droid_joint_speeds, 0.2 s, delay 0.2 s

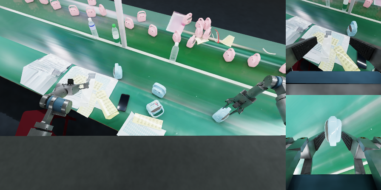R joints 130 -49 -115 -46 47 82 -139, 416 -589 133, 0 0 -100, 81 58 0, 51. L joints -80 -89 104 -107 15 52 -19, 563 409 263, 72 2 -69, 2 -100 -1, 93. Torso joints 236. Base. Camera 55 0 1015, 48 0 -88, 0 -100 0

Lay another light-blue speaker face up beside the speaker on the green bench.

[0.02, -0.05, -0.02, 0.13, -0.01, -0.08, -0.05, 0.44, 0.00, 0.00, 0.00, 0.00, 0.00, 0.00, 0.00, 0.00, 0.000, 0.000, 0.000, 0.00]
